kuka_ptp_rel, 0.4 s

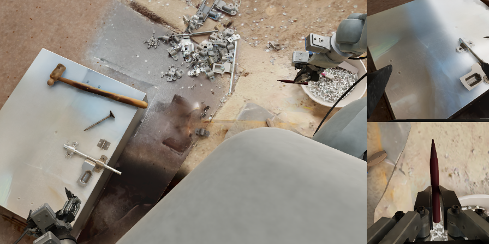R joints -56 3 -39 73 50 2 -28, 202 -599 120, 16 15 -98, 64 -77 -1, 9. L joints 93 -77 -28 -116 -10 30 1, 412 203 231, 80 -12 -59, -14 -99 1, 101. Camera 88 17 1200, 23 -22 -95, -68 -73 0

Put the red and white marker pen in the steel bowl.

R: PTP_REL {A1 -3.55, A2 -0.28, A3 -2.56, A4 -6.09, A5 11.18, A6 3.41, A7 -0.67}
R: GRIP(0.0)
